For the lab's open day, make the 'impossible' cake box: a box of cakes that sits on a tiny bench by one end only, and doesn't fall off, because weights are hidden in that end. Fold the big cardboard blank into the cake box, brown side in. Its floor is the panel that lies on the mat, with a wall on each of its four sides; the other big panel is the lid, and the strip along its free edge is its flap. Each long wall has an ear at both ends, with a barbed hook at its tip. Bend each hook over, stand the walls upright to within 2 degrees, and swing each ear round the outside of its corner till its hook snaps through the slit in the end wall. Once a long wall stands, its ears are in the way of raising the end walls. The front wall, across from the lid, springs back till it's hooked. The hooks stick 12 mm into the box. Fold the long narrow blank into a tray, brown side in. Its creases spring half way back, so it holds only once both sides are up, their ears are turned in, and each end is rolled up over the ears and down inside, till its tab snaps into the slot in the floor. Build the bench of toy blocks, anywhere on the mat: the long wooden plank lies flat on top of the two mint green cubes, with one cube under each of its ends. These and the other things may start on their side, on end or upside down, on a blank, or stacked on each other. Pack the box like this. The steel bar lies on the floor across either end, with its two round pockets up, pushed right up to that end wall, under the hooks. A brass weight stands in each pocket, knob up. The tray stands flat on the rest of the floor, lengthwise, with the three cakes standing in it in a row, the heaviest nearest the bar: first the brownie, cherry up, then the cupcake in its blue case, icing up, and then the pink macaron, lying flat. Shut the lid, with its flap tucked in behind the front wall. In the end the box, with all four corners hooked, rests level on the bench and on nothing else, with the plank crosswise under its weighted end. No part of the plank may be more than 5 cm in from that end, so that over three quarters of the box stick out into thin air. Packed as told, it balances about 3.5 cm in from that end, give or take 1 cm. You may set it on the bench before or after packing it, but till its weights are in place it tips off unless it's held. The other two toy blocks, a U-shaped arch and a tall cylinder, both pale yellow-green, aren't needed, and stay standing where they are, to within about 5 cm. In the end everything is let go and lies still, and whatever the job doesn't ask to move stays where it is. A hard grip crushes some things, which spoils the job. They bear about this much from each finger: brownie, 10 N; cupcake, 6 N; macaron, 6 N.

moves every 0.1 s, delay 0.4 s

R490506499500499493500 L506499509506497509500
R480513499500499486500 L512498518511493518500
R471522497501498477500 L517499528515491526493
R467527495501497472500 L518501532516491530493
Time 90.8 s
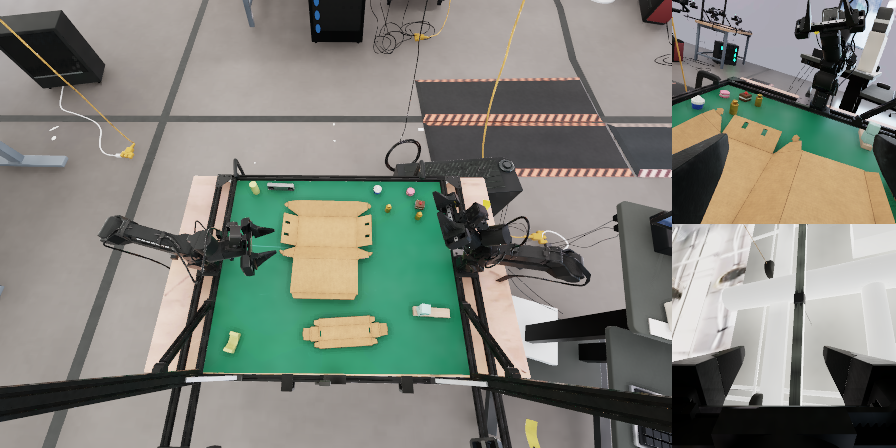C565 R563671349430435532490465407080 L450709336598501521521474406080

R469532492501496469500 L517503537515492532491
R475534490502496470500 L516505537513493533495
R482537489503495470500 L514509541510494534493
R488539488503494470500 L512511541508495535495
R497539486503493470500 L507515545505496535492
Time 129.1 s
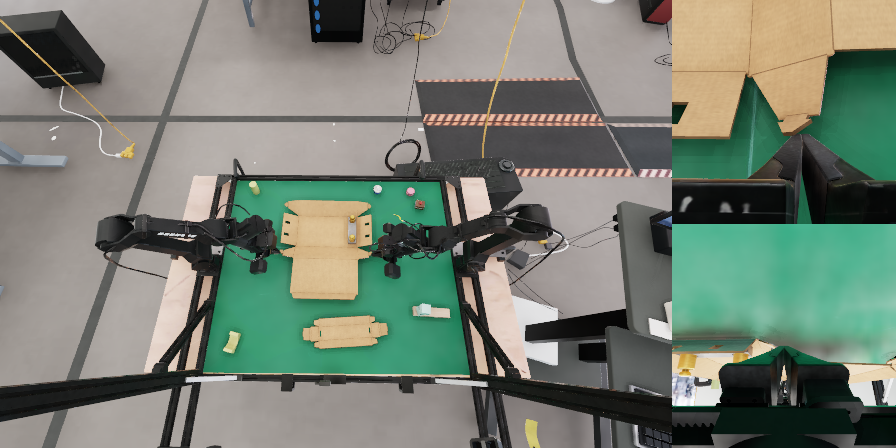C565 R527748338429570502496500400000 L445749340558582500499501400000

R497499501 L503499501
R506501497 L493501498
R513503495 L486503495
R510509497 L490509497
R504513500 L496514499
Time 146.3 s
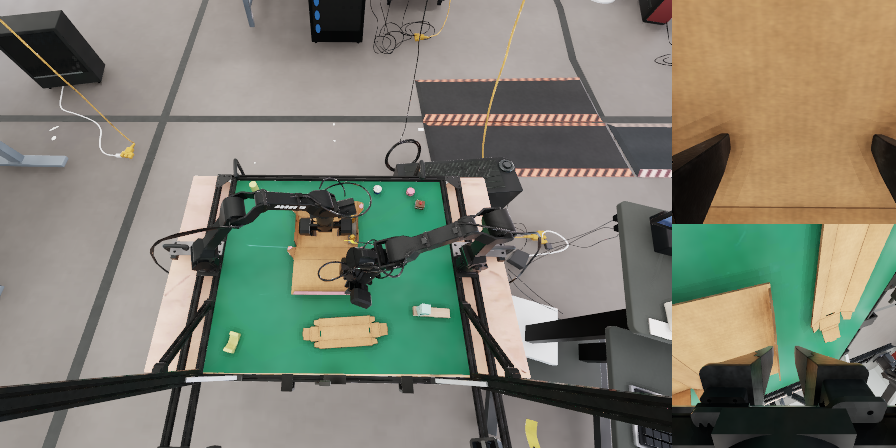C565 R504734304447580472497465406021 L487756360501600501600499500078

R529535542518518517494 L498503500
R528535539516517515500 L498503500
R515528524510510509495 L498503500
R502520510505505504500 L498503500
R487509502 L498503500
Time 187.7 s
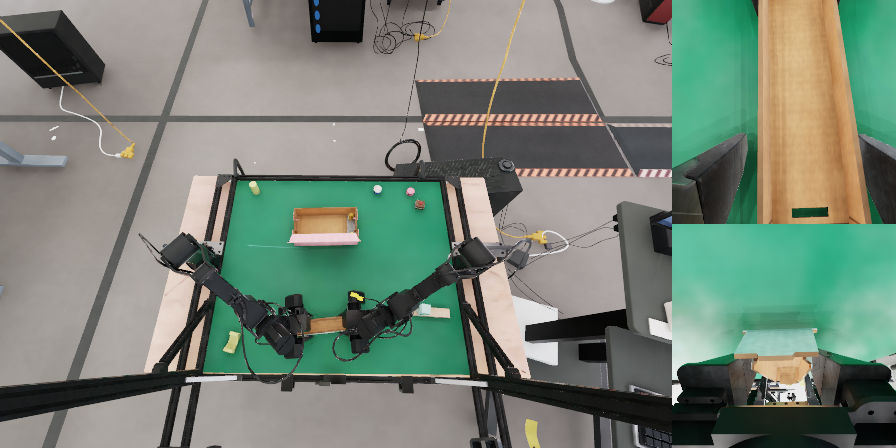C565 R499755279429570496505499400046 L475755278559581505506501400059

L489499499499500512500
L497499500500500504500
hold
hold
hold
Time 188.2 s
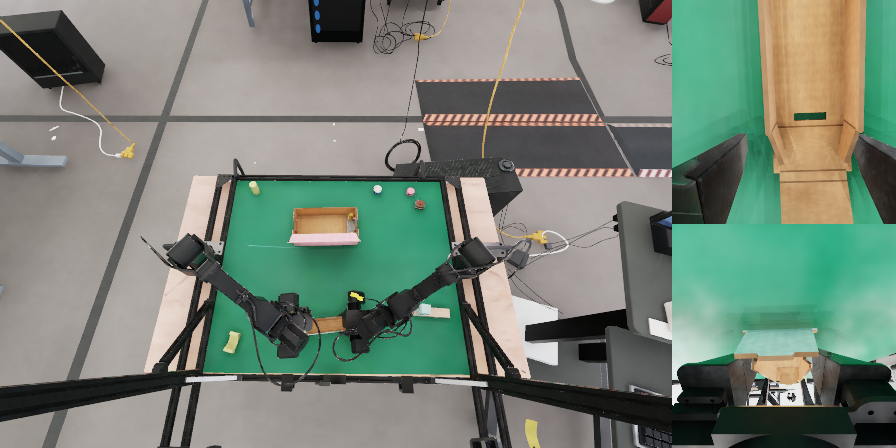C565 R499755279429570496505499400046 L463754277519598502507501400059

hold
L500499497500497500500
L499499494500495500500
L500499495500497500460
L500499498500499500460
L500500500500500500465
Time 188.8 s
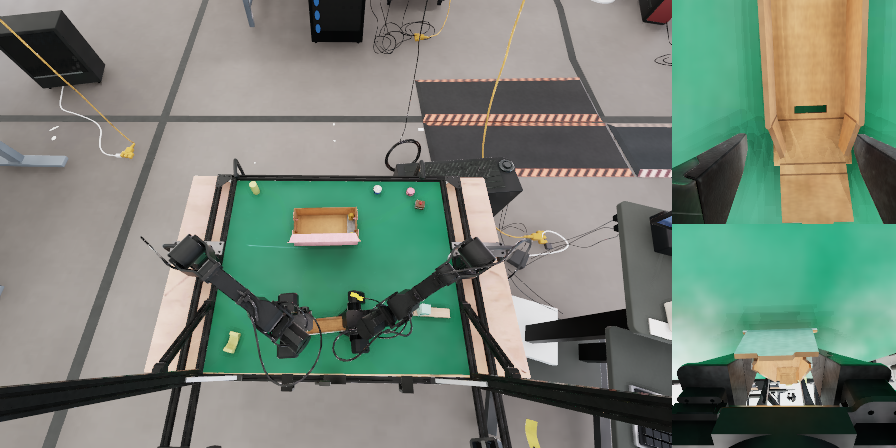C565 R499755279429570496505499400046 L463754277517599502507501400059

L500500500500500500484
L500500500500500500493
hold
hold
hold
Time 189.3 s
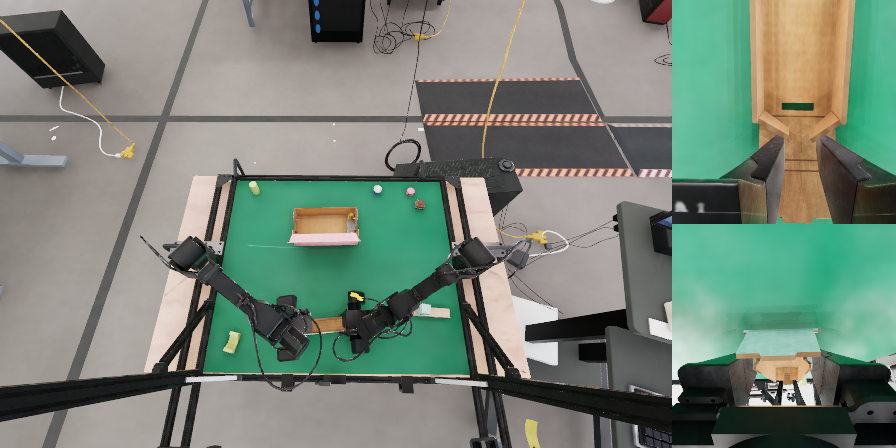C565 R499755279429570496505499400045 L463754275517599503511501401015

hold
L500500500500500500520
L500500500500500500520
L500500500500500500512
hold
hold
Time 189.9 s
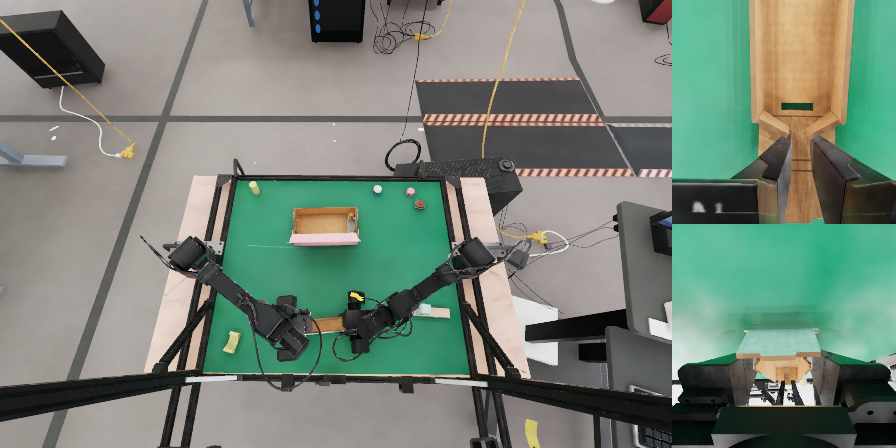C565 R499755279429570496505499400045 L463754275517599503511501401018

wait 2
L499489500
L498478500
L495478500496487498500
L490485500493474497500
L488494499490463495494
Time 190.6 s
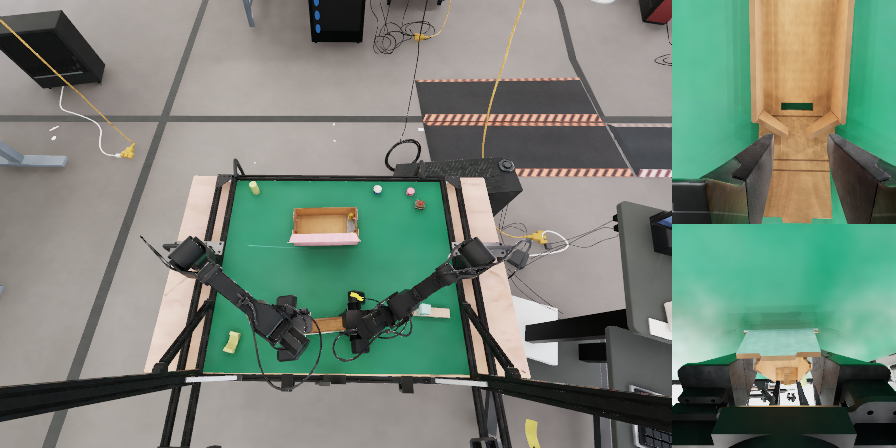C565 R499755279429570496505499400045 L463753275517599503511501401029

L487498499489459495494
L486501499488457495492
L486501499488457494495
L486501499488458494493
L487500499488458494495
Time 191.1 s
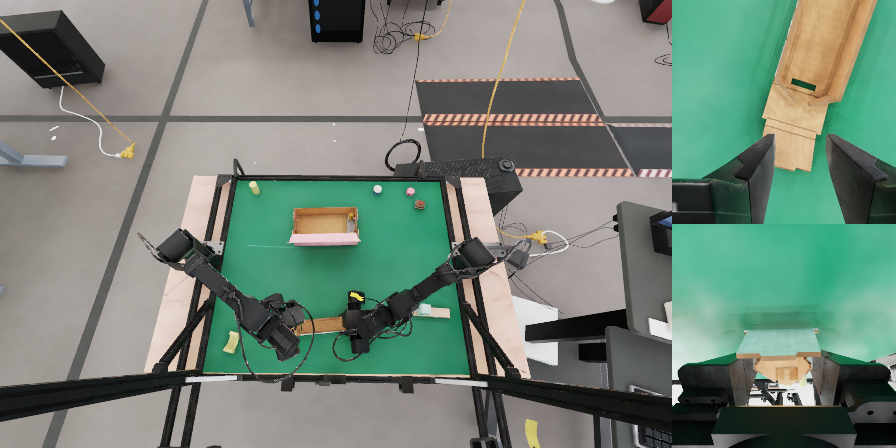C565 R499755279429570496505499400045 L458746275523597500553488416025

L487500499488457494493
L487500500488457495495
L491508500491470496500
L494515500495482497500
L498521501498493499500
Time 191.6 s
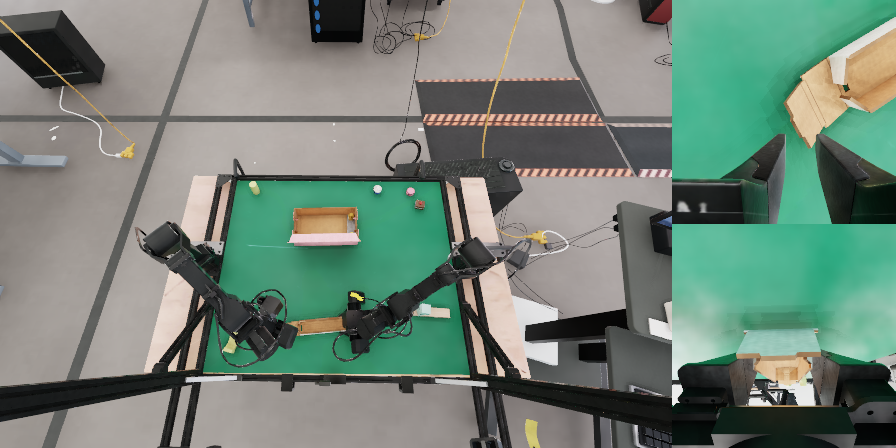C565 R499755279429570496505499400045 L451746275534594502592468477015

L500523500
L500514500
L500505500
hold
hold
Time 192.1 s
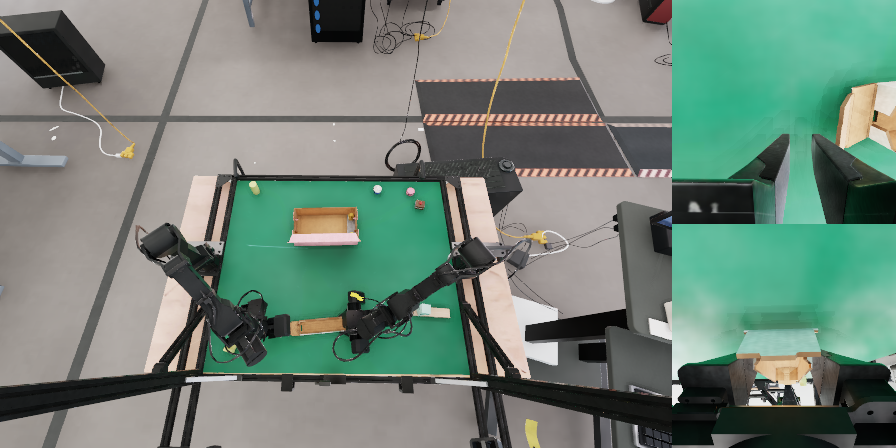C565 R499755279429570496505499400045 L449752275537593505592463510012

hold
L505496501501500500504
L511493501
L513489501500500499511
L511487501500500498509
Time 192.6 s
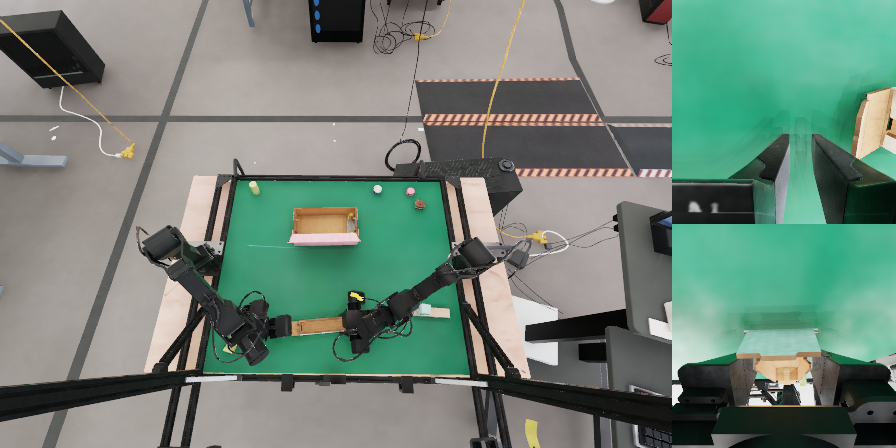C565 R499755279429570496505499400045 L449754275537593505592463510012

L513489501500500495509
L517492502501500493500
L520498502501500489510
L520503502501500487508
L518506502501499489512
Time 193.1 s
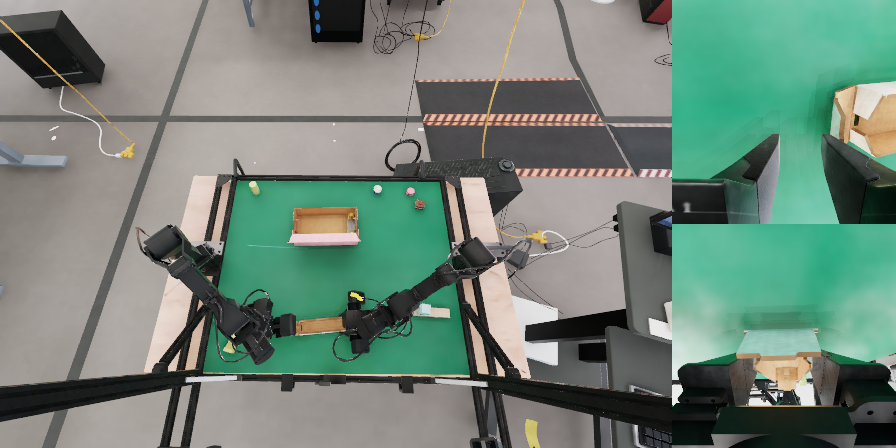C565 R499755279429570496505499400045 L453750275539592505592461510024

L517506502501499491509
L514504502501500496505
L512501501
L512497501
L511495501
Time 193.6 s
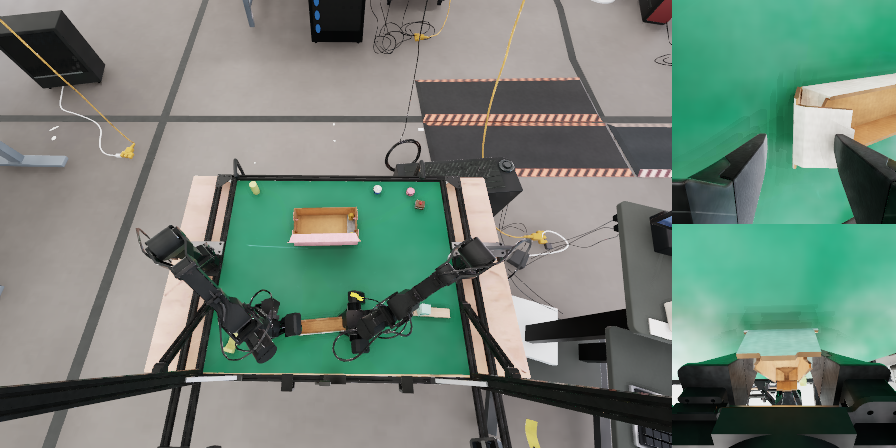C565 R499755279429570496505499400045 L463750276556583507582444509041

L510494500
L509494500
L503498500499500508488
L498502500498500515488
L498505500497500523488
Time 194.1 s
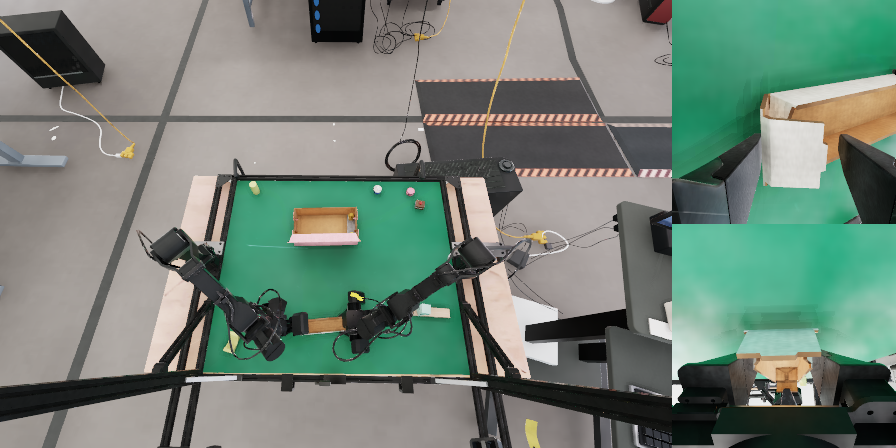C565 R499755279429570496505499400045 L469750277556583507582444508042

L499507500497500527494
L498509499497500527492
L497511499498500525494
L497508500499500516490
L497504500499500508493
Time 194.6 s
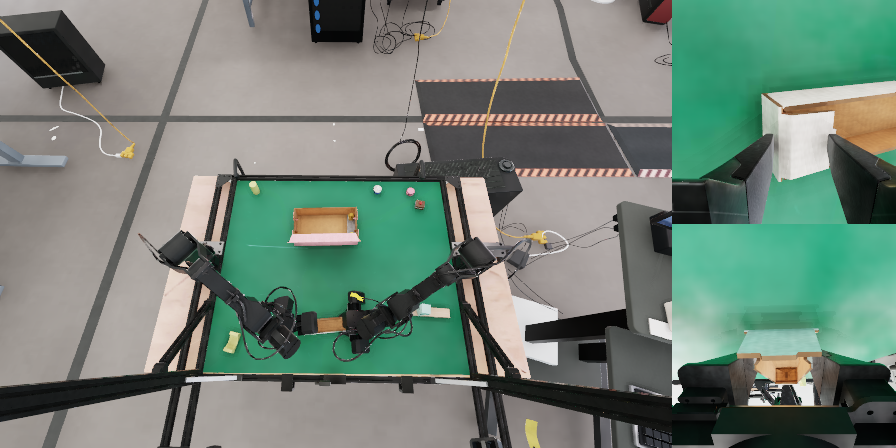C565 R499755279429570495506499400045 L469750277535594505593465510028

L498502500499500504490
L498501499499500503493
L498501500500500502487
L498501500500500501490
L499500500500500501493
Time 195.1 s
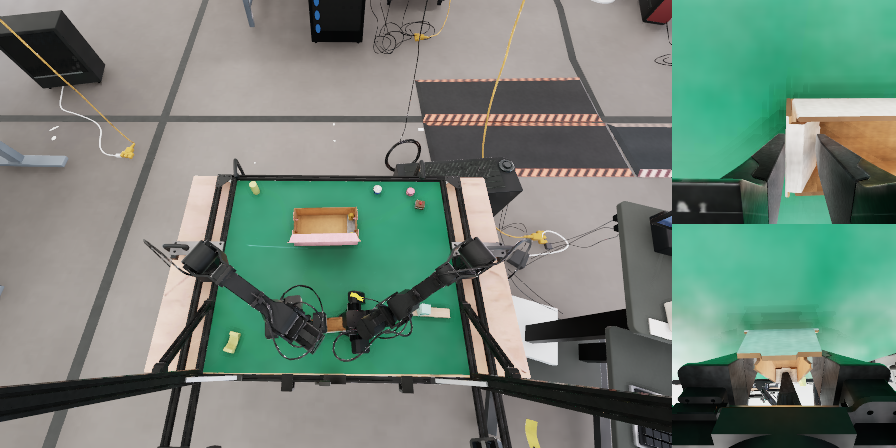C565 R499755279429570495506499400045 L467754277506600502599494510015

L500501500500500501493
L500500500500500500493
hold
hold
hold
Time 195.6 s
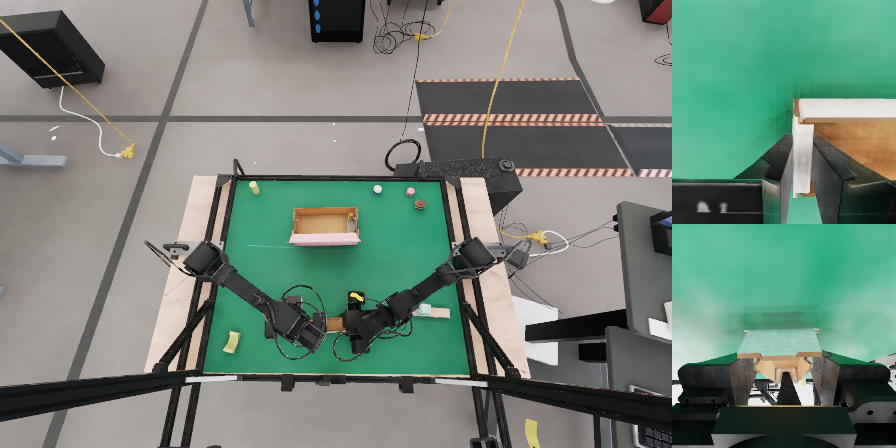C565 R499755279429570495506499400045 L467754276503600501599497510009

hold
L500501500500500500515
L500500500500500500515
L500500500500500500512
hold
hold
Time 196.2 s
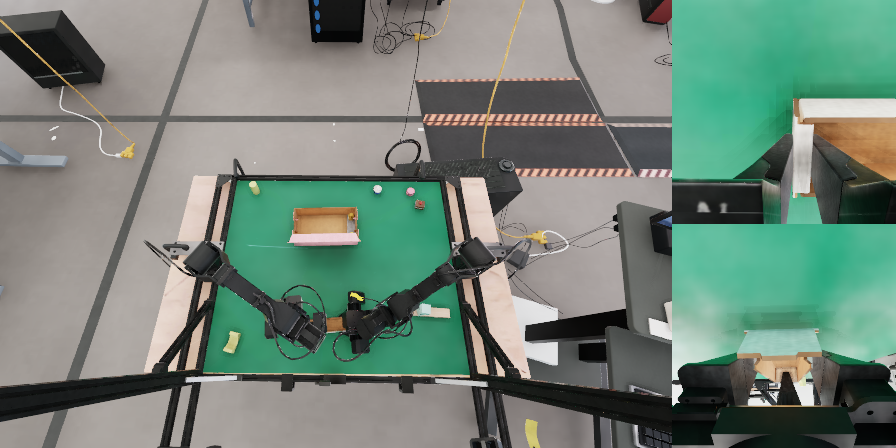C565 R499755279429570495506499400045 L467754276503600501599497510009

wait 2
L500489500
L500477500
L502475501504509497506
L504480501509518494506
L507491502514527490510
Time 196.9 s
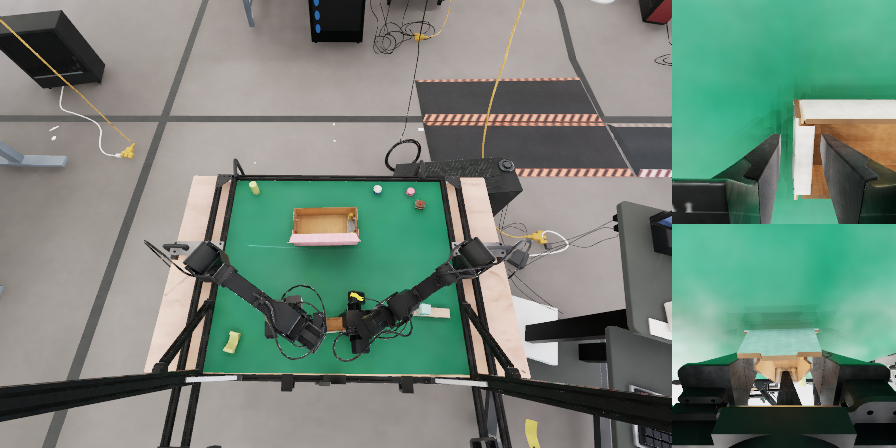C565 R499755279429570495506499400045 L467754276503600501599497510022

L509497502516532488508
R500500500500500500514 L509501502517535487511
R500500500500500500513 L509501501517535487507
R508499501501499489509 L508501502517534487511
R516498502502499479500 L509501501517535487508
